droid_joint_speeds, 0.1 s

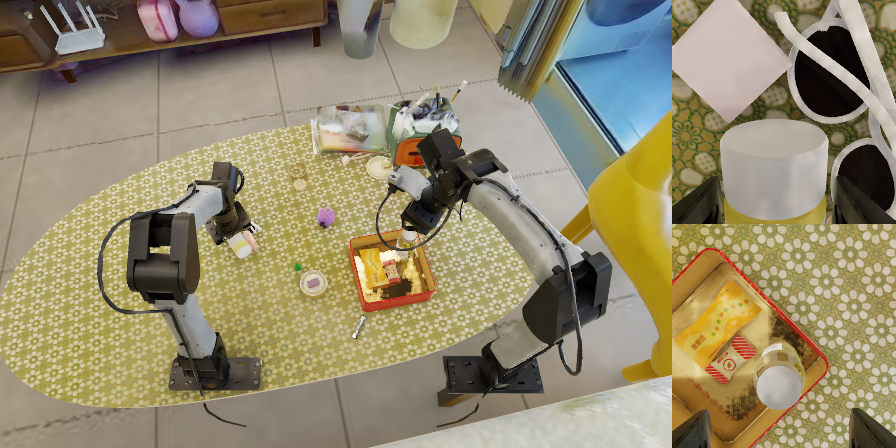R joints 26 92 87 -68 -10 -30, 304 -132 197, 18 28 -94, 84 -54 0, 63. L joints -2 106 65 -41 -7 -37, 354 318 26, 15 11 -98, 58 -82 0, 53. Camera -154 30 977, 49 1 -87, 0 -100 -1

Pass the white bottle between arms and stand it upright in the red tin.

[0.00, 0.00, 0.00, 0.00, 0.00, 0.00, 0.35, 0.00, 0.00, 0.00, 0.00, 0.00, 0.00, 0.45]
